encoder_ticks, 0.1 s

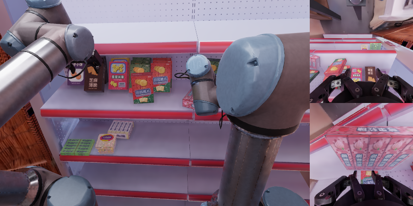R joints 100 -90 127 -171 -114 24, 541 -159 51, 70 -30 -65, 39 92 0, 52. L joints 71 -126 113 -104 -82 -15, 377 332 206, 48 -1 -88, 2 100 -1, 87. Camera -344 -3 540, 83 10 -54, 9 -99 -4
3191,1025,3491,102,745,2322,52,2859,611,3334,869,1118,1872,87

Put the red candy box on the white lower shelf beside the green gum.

3196,999,3496,154,753,2337,52,2859,611,3334,869,1118,1872,88
